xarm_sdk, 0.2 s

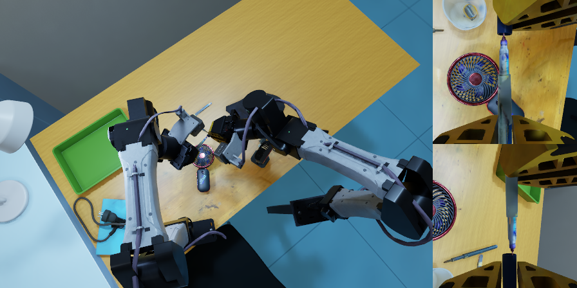R 262 84 172, 21 82 -53, 44 41 80, 9. L 222 150 172, 1 -53 -85, -73 -59 36, 7. Camera 48 107 868, 25 -4 -97, -18 -98 -1
right.set_servo_cartesian([262.3, 84.1, 171.8, 123.7, -16.0, 155.2])
right.set_gripper_position(85)
left.set_servo_cartesian([222.0, 150.4, 172.0, 156.9, -22.9, -41.7])
left.set_gripper_position(66)

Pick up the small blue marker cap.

right.set_servo_cartesian([261.8, 86.1, 172.8, 123.4, -16.0, 155.1])
right.set_gripper_position(0)
left.set_servo_cartesian([222.1, 150.1, 172.1, 156.8, -22.9, -41.7])
left.set_gripper_position(0)
